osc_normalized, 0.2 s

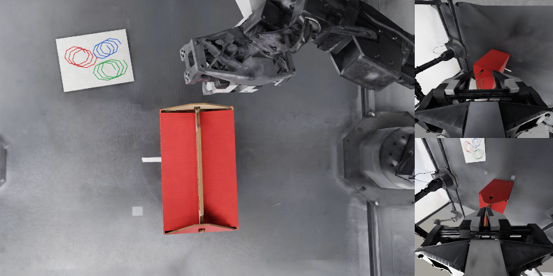R 107 -53 293, -21 43 -88, 7 -89 -45, 0. L -190 2 268, 29 -56 -77, -2 80 -59, 55. Camera 1 -9 867, 6 -7 -100, -2 -100 7

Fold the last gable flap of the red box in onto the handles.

[0.074, -0.014, -0.066, 0.113, 0.052, 0.007, 1.00, 0.000, -0.002, -0.002, 0.000, 0.000, 0.000, -0.97]
